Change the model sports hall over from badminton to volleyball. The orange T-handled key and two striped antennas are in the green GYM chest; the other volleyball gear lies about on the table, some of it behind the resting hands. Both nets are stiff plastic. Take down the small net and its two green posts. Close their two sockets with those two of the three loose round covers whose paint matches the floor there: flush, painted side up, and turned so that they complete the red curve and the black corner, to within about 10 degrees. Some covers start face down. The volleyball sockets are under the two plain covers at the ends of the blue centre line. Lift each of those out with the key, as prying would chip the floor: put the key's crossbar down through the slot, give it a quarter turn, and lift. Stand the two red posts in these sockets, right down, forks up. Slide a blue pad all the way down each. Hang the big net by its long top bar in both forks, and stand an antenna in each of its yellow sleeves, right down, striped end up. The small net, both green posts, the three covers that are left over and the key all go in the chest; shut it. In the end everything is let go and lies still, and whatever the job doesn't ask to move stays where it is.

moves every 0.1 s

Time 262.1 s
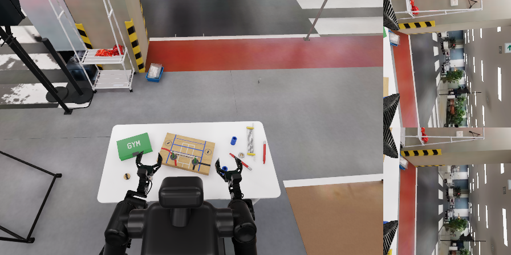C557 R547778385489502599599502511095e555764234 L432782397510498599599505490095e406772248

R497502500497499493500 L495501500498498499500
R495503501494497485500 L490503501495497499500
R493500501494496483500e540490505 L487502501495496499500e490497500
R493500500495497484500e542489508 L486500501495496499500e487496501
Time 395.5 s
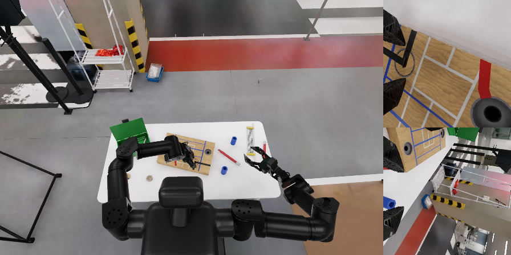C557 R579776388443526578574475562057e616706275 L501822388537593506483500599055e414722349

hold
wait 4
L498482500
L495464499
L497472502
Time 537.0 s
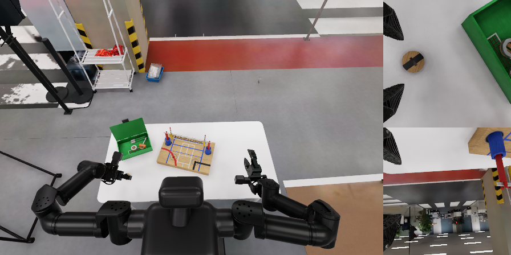C557 R580781388490526596506404526079e616705270 L383822364505597525597501478071e353713288

L501499502
hold
hold
hold
L501511504500499500489
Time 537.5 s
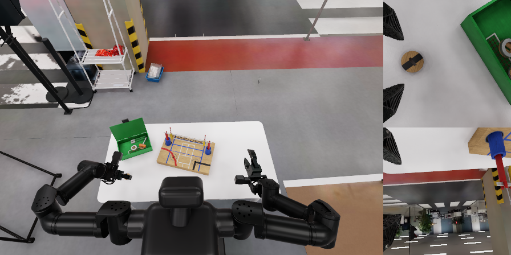C557 R580781388490526596506404526079e616705270 L383822365505597526597501478070e354713288

L501522507500499499489
L501525503499499499489
L500521500499499500494
L501514500
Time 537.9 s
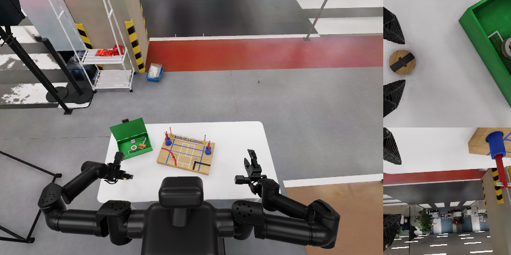C557 R580781388490526596506404526079e616705270 L384830367505596526598501479060e355717292

L500509498
L500505499499500500460
L500503498499500500460
L500501498499500500460
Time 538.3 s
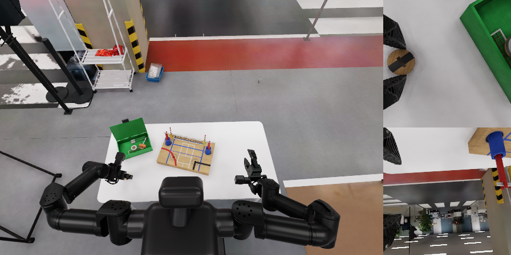C557 R580781388490526596506404526079e616705270 L384831367505597525598501479044e355719293

L499501498500500500460
L499501499500500500460
L500501498499500500460
L500501498
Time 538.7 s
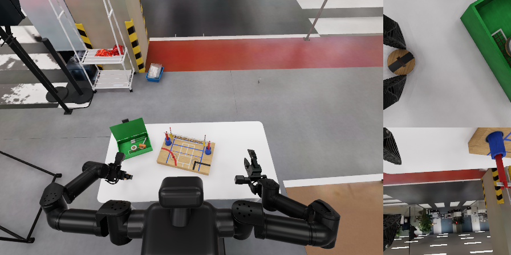C557 R580781388490526596506404526079e616705270 L384831367505597525598501479044e355718293

hold
L499484504
L498467510
L494459533
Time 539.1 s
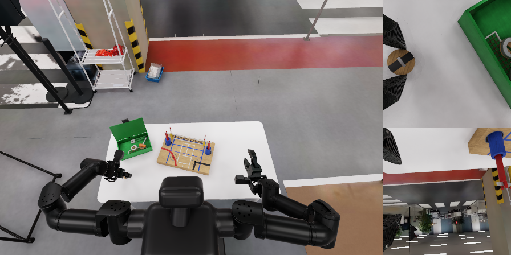C557 R580781388490526596506404526079e616705270 L383824369505597523598500479044e355717294

L493462549502502500490
L495474550502502499490
L495483544
L495488538
